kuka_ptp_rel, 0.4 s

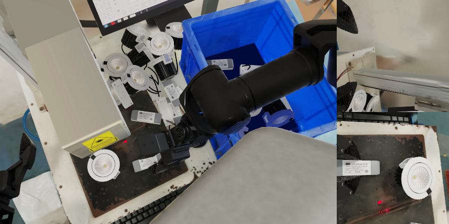R joints 112 -142 -85 -124 -68 53 -10, 280 42 20, 7 50 -86, 99 -14 0, 28. L joints 15 7 27 -128 6 37 -37, 481 339 151, 93 -25 -28, -25 -97 2, 92. Camera 157 41 817, 28 -14 -95, -44 -90 0

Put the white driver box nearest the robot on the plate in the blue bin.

R: PTP_REL {A1 -5.36, A2 7.36, A3 -2.49, A4 -7.16, A5 -2.84, A6 2.29, A7 4.26}
R: GRIP(14.3)
